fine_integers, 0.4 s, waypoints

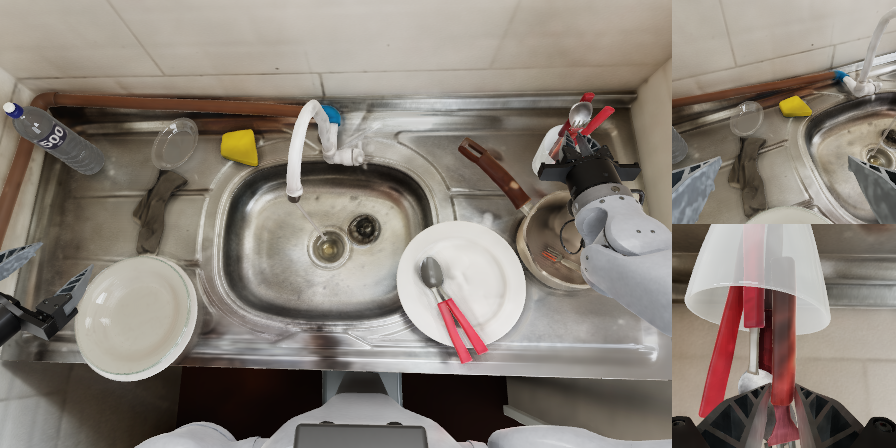R 484 -356 162, 90 -3 -42, 2 100 -3, 13. L 253 403 285, 76 -29 -58, -37 -93 -1, 83. Camera 157 1 837, 26 5 -97, 0 -100 -6
48367,-35635,16191,72,20091,-434,1313,25277,40289,28487,26060,-5055,13541,8260

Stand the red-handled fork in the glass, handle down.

48580,-35569,14899,33,20103,-430,950,25276,40290,28487,26060,-5055,13541,8260
